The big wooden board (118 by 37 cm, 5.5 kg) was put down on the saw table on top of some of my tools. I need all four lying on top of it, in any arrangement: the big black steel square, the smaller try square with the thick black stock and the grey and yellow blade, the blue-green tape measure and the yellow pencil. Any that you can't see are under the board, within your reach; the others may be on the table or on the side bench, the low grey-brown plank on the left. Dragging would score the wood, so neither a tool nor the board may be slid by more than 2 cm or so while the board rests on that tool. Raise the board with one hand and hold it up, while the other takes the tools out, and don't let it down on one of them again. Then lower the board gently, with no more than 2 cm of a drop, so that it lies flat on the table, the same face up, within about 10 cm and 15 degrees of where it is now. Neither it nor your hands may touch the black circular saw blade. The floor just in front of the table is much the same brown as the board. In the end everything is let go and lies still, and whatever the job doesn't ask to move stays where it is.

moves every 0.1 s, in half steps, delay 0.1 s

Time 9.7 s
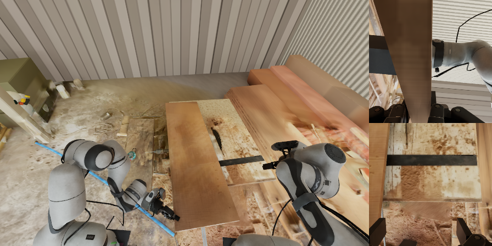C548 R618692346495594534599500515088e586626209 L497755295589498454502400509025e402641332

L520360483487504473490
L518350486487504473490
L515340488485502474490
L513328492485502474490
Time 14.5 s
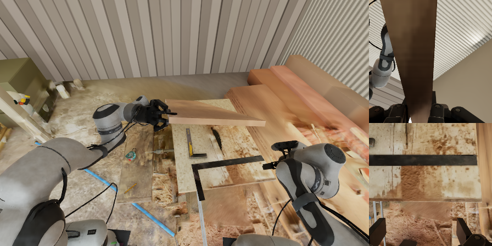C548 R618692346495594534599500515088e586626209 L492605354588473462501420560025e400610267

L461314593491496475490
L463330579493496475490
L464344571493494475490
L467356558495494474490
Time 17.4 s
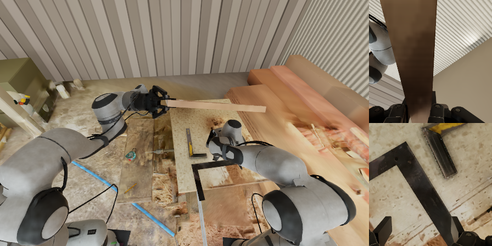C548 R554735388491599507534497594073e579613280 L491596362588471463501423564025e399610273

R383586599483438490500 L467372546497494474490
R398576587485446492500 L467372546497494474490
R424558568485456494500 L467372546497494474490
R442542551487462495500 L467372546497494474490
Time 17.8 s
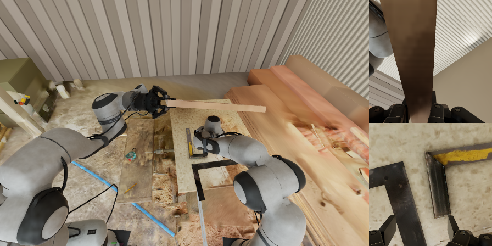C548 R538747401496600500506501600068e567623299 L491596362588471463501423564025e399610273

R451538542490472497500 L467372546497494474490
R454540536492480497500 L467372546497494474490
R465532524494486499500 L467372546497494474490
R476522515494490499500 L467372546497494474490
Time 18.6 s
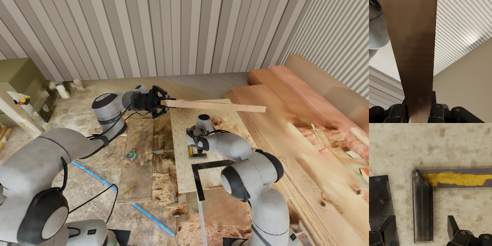C548 R530754408499600496494503600068e561632309 L491596362588471463501423564025e399610273

R492504501496494500500 L467372546497494474490
R496506500 L467372546497494474490
R498504500 L467372546497494474490
L467372546497494474490
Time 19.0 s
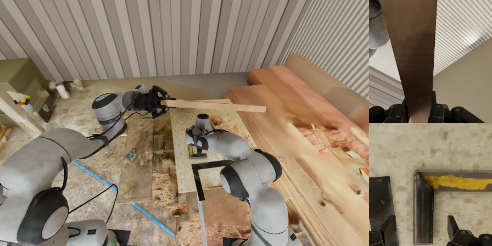C548 R529754408499600495491505599068e560633309 L491596362588471463501423564025e399610273

L467372546497494474490
L467372546497494474490
L467372546497494474490
L467372546497494474490
R502518496 L467372546497494474490
R502536496500502500500 L467372546497494474490
R503562494 L467372546497494474490
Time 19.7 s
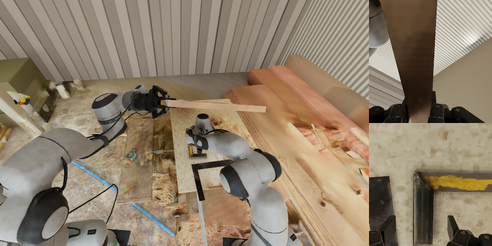C548 R529755408499600494491506599068e560634310 L491596362588471463501423564025e399610273

R503582494 L467372546497494474490
R502580496502504500500 L467372546497494474490
R500568498 L467372546497494474490
R498552500 L467372546497494474490
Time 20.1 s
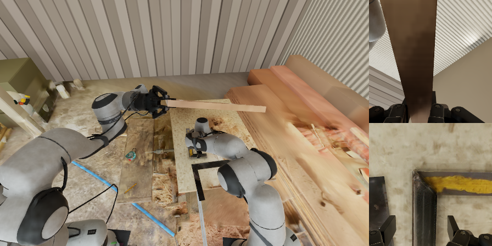C548 R530765407500600492491508599068e559637313 L491596362588471463501423564025e399610273

R496538502504504503500 L467372546497494474490
R496532502504504503500 L467372546497494474490
R496530502504504503500 L467372546497494474490
R496522502504504503500 L467372546497494474490
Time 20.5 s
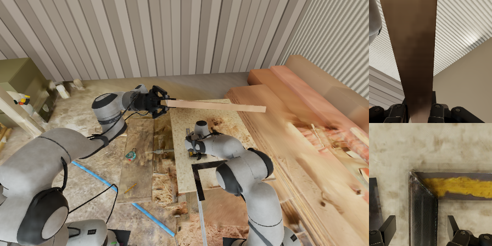C548 R530770407500600492491508599068e558640315 L491596362588471463501423564025e399610273

R494516503504504503500 L467372546497494474490
R494510503504504503460 L467372546497494474490
R494506503504504503460 L467372546497494474490
R494506503504504503460 L467372546497494474490
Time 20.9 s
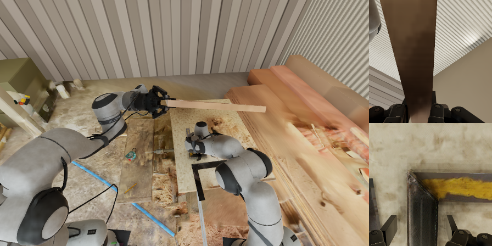C548 R530773406500600492491508599061e558641316 L491596362588471463501423564025e399610273

R496506502504504503460 L467372546497494474490
R498506500504504502460 L467372546497494474490
R500504496502502502462 L467372546497494474490
R500484496502502500463 L467372546497494474490
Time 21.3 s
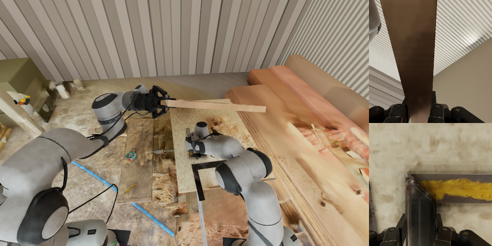C548 R529773407499600493492507599037e558641316 L491596362588471463501423564025e399610273

R502464496502502500463 L467372546497494474490
R502430498 L467372546497494474490
R502394500 L467372546497494474490
R504386498 L467372546497494474490
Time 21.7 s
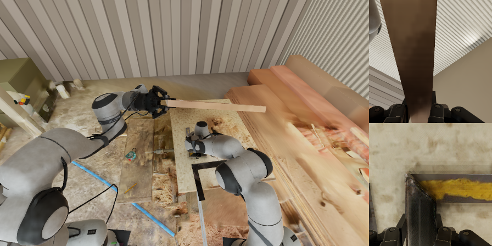C548 R529771408498600494492505600037e559640315 L491596362588471463501423564025e399610273

R507392493 L467372546497494474490
R511422491 L467372546497494474490
R515452490 L467372546497494474490
R517472490497502494490 L467372546497494474490
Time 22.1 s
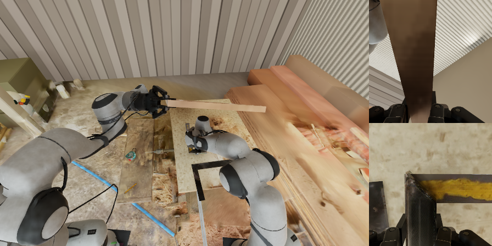C548 R527759409496600495492504600037e561635312 L491596362588471463501423564025e399610273

R517482490497500494490 L467372546497494474490
R513484492 L467372546497494474490
R509484495 L467372546497494474490
R503486496 L467372546497494474490
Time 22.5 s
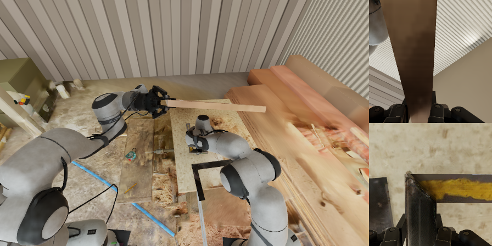C548 R529757408498600494492506600037e561634311 L491596362588471463501423564025e399610273

R502492496 L467372546497494474490
L467372546497494474490
L467372546497494474490
R498504500 L467372546497494474490
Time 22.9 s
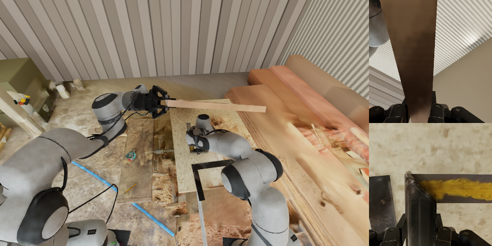C548 R530755408499600494492506600037e562633310 L491596362588471463501423564025e399610273

R498504502 L467372546497494474490
R498502502 L467372546497494474490
R498502504 L467372546497494474490
R498502504 L467372546497494474490
R498502504 L467372546497494474490
R498502504 L467372546497494474490
R498502504 L467372546497494474490
R498502504 L467372546497494474490
R498502504 L467372546497494474490
R498502504 L467372546497494474490
R498502504 L467372546497494474490
R498502504 L467372546497494474490
R498502504 L467372546497494474490
R498502504 L467372546497494474490
R516494502508502501490 L467372546497494474490
R532486502516502502490 L467372546497494474490
R570474496531502504490 L467372546497494474490
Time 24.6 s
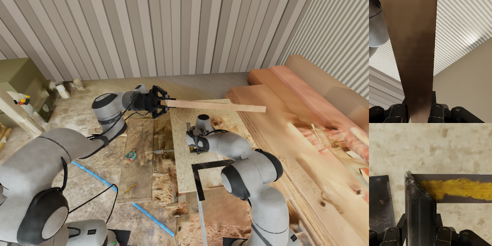C548 R530756409498600496492503600037e562632309 L491596362588471463501423564025e399610273

R599458484539500505490 L467372546497494474490
R630458476533498506490 L467372546497494474490
R648462472523496505490 L467372546497494474490
R656474477517496504490 L467372546497494474490
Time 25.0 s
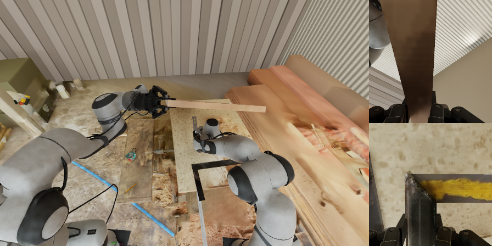C548 R543753412497599514494486599037e567627304 L491596362588471463501423564025e399610273

R658484487513496505490 L467372546497494474490
R649492496511496505490 L467372546497494474490
R644494505509496505490 L467372546497494474490
R637494516502496504490 L467372546497494474490
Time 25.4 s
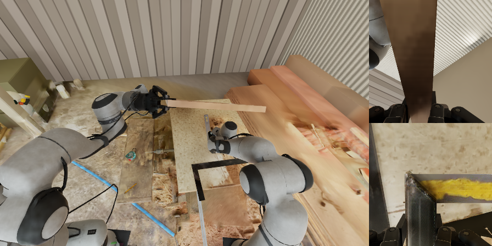C548 R569752413497598521494479598037e575623301 L491596362588471463501423564025e399610273

R632494524496496502490 L467372546497494474490
R629496537492496503490 L467372546497494474490
R627500547488496503490 L467372546497494474490
R620518556484496504490 L467372546497494474490
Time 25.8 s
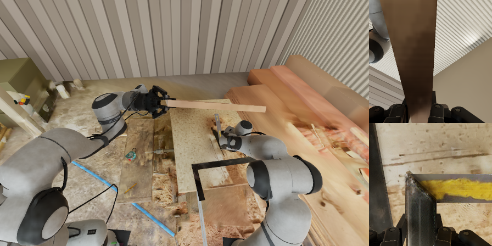C548 R589751415498598521494479598037e581623303 L491596362588471463501423564025e399610273

R614536561480496502490 L467372546497494474490
R596566561470496502490 L467372546497494474490
R582592561462496501490 L467372546497494474490
R561600555464494500490 L467372546497494474490
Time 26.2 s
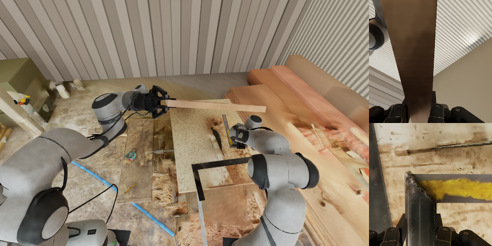C548 R608753420498599513495487599037e587629311 L491596362588471463501423564025e399610273

R546600551470494500490 L467372546497494474490
R529586537480494500490 L467372546497494474490
R515570526486496502490 L467372546497494474490
R506548515492496501490 L467372546497494474490
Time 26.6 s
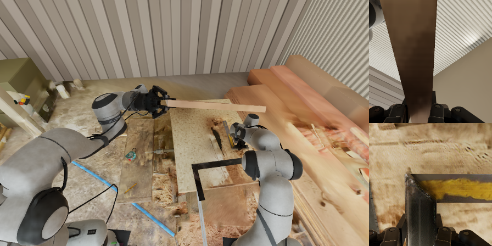C548 R616768426500600497494503600037e589645325 L491596362588471463501423564025e399610273

R503534508494496503490 L467372546497494474490
R500522504496498502490 L467372546497494474490
R500516502 L467372546497494474490
R500510502 L467372546497494474490
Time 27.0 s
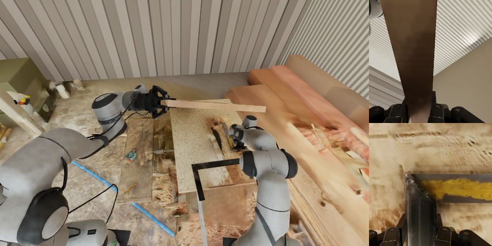C548 R616774427500600495493505600037e590650328 L491596362588471463501423564025e399610273

R500506504 L467372546497494474490
R500504504498498504524 L467372546497494474490
R500504504498498504524 L467372546497494474490
R500504504498498504524 L467372546497494474490
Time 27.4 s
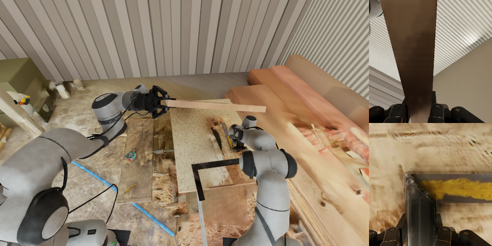C548 R616775427500600495493505600040e590651328 L491596362588471463501423564025e399610273

R500506502498498504518 L467372546497494474490
R498508498497498504509 L467372546497494474490
R498510496 L467372546497494474490
R496508497 L467372546497494474490
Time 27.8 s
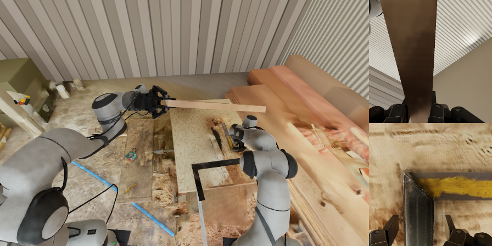C548 R617775428500600495493505600062e591651328 L491596362588471463501423564025e399610273

R496504498 L467372546497494474490
L467372546497494474490
L467372546497494474490
L467372546497494474490
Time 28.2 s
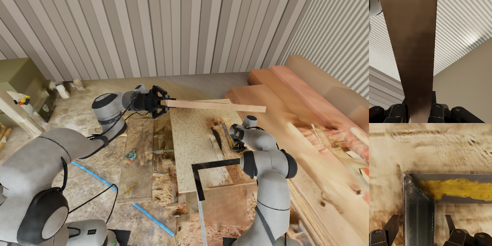C548 R616776427498600494493506600062e591652329 L491596362588471463501423564025e399610273

L467372546497494474490
L467372546497494474490
L467372546497494474490
L467372546497494474490
L467372546497494474490
L467372546497494474490
L467372546497494474490
L467372546497494474490
L467372546497494474490
L467372546497494474490
L467372546497494474490
L467372546497494474490
L467372546497494474490
L467372546497494474490
L467372546497494474490
L467372546497494474490
L467372546497494474490
L467372546497494474490
R502478498 L467372546497494474490
R502460498 L467372546497494474490
R500418496 L467372546497494474490
R497386494 L467372546497494474490
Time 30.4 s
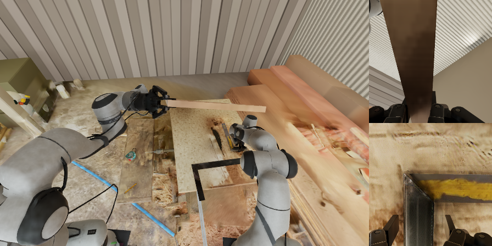C548 R616774428499600494492506599061e591651328 L491596362588471463501423564025e399610273

R470380471500500500500 L467372546497494474490
R445388448500498500500 L467372546497494474490
R407426413500496500500 L467372546497494474490
R377460384 L467372546497494474490
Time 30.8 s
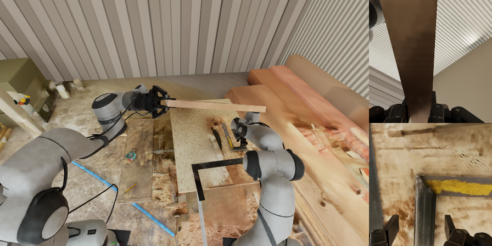C548 R613757426499600494490506599061e589642322 L491596362588471463501423564025e399610273

R359482368500496500500 L467372546497494474490
R354490362502496500500 L467372546497494474490
R363494369504494500500 L467372546497494474490
R376494376506496499500 L467372546497494474490
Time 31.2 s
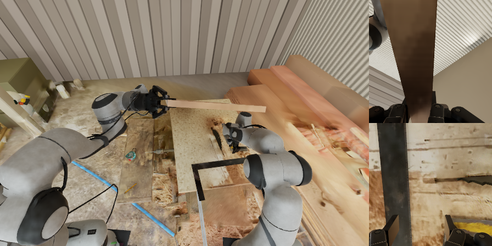C548 R593755410499600491485509599061e583630311 L491596362588471463501423564025e399610273

R403512401508498499500 L467372546497494474490
R426528420508500499500 L467372546497494474490
R460548452506502499500 L467372546497494474490
R483560476506504499500 L467372546497494474490
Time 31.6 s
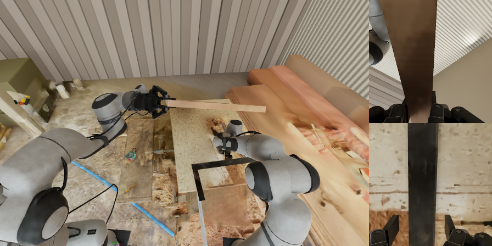C548 R577757395499600491481508598061e580623302 L491596362588471463501423564025e399610273

R498556496506506499500 L467372546497494474490
R501550508506506501500 L467372546497494474490
R500534514506506501500 L467372546497494474490
R498522518506506501500 L467372546497494474490
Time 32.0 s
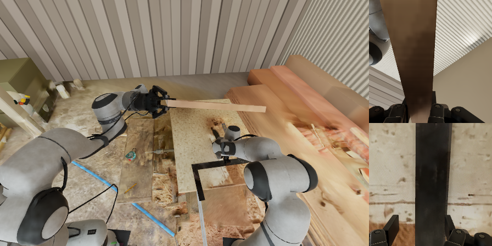C548 R576764391500600491481508598061e579624303 L491596362588471463501423564025e399610273

R496512519506506501500 L467372546497494474490
R494506519506506501500 L467372546497494474490
R494506519506506501500 L467372546497494474490
R494506517504506502500 L467372546497494474490
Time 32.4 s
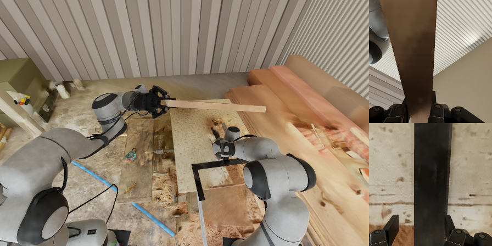C548 R576766391500600492481508598061e579624304 L491596362588471463501423564025e399610273

R495506513504504502500 L467372546497494474490
R497506510 L467372546497494474490
R499504508 L467372546497494474490
R498502504 L467372546497494474490
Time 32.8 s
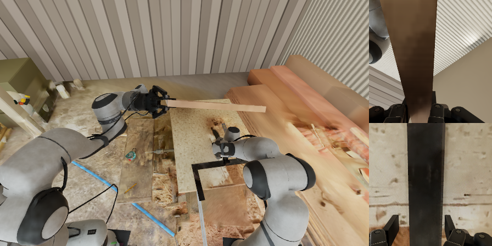C548 R576766392499600494483506598061e579625305 L491596362588471463501423564025e399610273

L467372546497494474490
L467372546497494474490
L467372546497494474490
L467372546497494474490
L467372546497494474490
L467372546497494474490
L467372546497494474490
L467372546497494474490
L467372546497494474490
R500514500 L467372546497494474490
R500528500 L467372546497494474490
R500536500 L467372546497494474490
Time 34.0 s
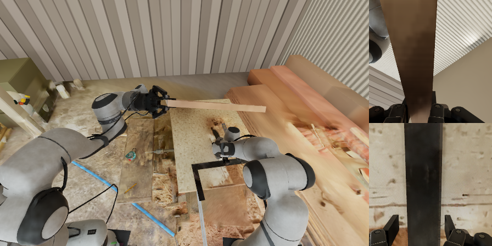C548 R576767393499600494483505598061e579625305 L491596362588471463501423564025e399610273

R500538502 L467372546497494474490
R500532504 L467372546497494474490
R500526504 L467372546497494474490
R500518504 L467372546497494474490
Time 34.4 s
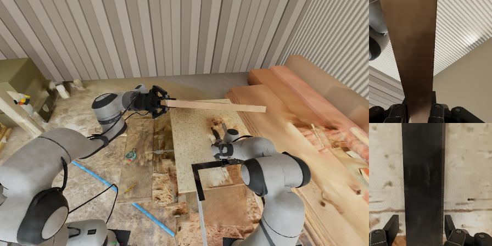C548 R576772392499600494484506598061e578627308 L491596362588471463501423564025e399610273

R500514504 L467372546497494474490
R500510504 L467372546497494474490
R500508504 L467372546497494474490
R500506504 L467372546497494474490
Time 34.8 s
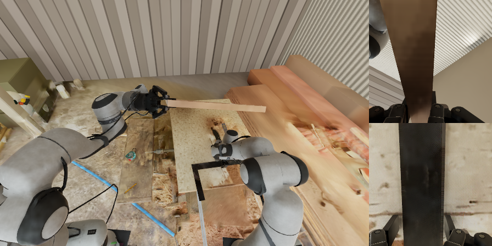C548 R575774392499600493484506598061e578628309 L491596362588471463501423564025e399610273

R500506504 L467372546497494474490
R500508502 L467372546497494474490
R500512502 L467372546497494474490
R502512502 L467372546497494474490
R502510502 L467372546497494474490
R502510500 L467372546497494474490
R502510500 L467372546497494474490
R502510500 L467372546497494474490
R502510500 L467372546497494474490
R502510500 L467372546497494474490
R502510500 L467372546497494474490
R502504500500498500460 L467372546497494474490
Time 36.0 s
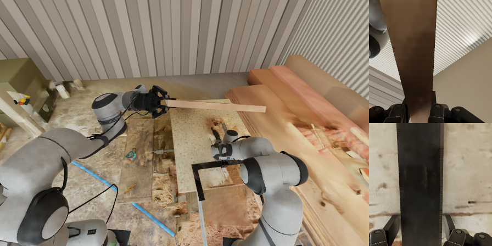C548 R575775393499600494484506599061e578629310 L491596362588471463501423564025e399610273

R502498500500498500460 L467372546497494474490
R502496500500498500460 L467372546497494474490
R502494496500498500460 L467372546497494474490
R502494496500498500460 L467372546497494474490
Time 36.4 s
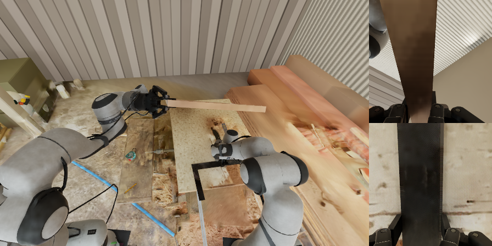C548 R575774393499600494484506599052e578628309 L491596362588471463501423564025e399610273

R502494496500498500460 L467372546497494474490
R502474498 L467372546497494474490
R502452498 L467372546497494474490
R502418500 L467372546497494474490
R504382502 L467372546497494474490
R504374502 L467372546497494474490
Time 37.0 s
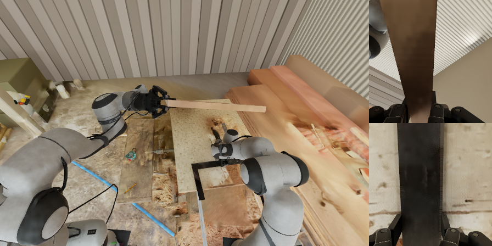C548 R575772394499600494484506599052e579628308 L491596362588471463501423564025e399610273

R506378497 L467372546497494474490
R509410491 L467372546497494474490
R508440487 L467372546497494474490
R510462487 L467372546497494474490
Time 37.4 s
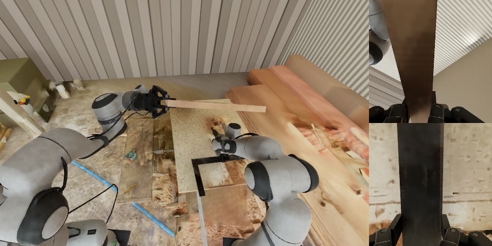C548 R575760395497600495484505599052e580623303 L491596362588471463501423564025e399610273

R510472487 L467372546497494474490
R510472487 L467372546497494474490
R510472487 L467372546497494474490
R509472489 L467372546497494474490
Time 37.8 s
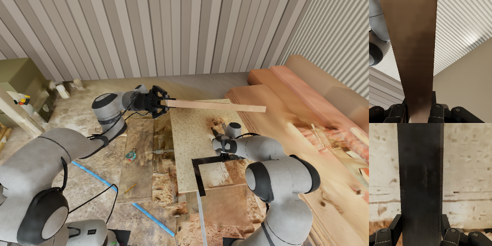C548 R575759395498600494483505598052e580623302 L491596362588471463501423564025e399610273

R505476491 L467372546497494474490
R503484494 L467372546497494474490
R501494494 L467372546497494474490
R501502494 L467372546497494474490
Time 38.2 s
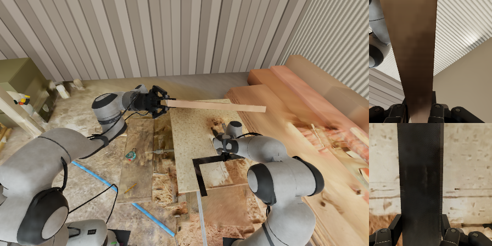C548 R576755394499600494482505598052e580621300 L491596362588471463501423564025e399610273

R500506496 L467372546497494474490
R500506500 L467372546497494474490
R498504504 L467372546497494474490
R499502506 L467372546497494474490
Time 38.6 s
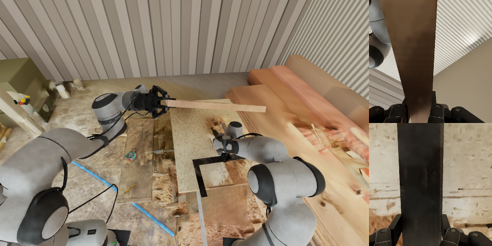C548 R576755393499600494483506598052e580621299 L491596362588471463501423564025e399610273

R499502506 L467372546497494474490
R517490504 L467372546497494474490
R532480502 L467372546497494474490
R568470496 L467372546497494474490
R597462488 L467372546497494474490
R634460476 L467372546497494474490
